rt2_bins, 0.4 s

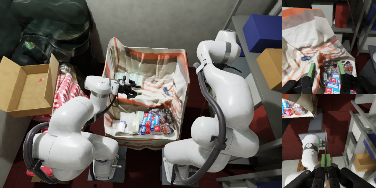R 339 -388 415, -39 0 -92, -3 -100 1, 6. L 370 28 331, 16 -89 -43, -98 -18 0, 50. Camera -193 -9 1240, 51 3 -86, 5 -100 0

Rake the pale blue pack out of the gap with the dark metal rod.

0 133 90 103 100 119 131 254 127 128 129 128 128 128 115
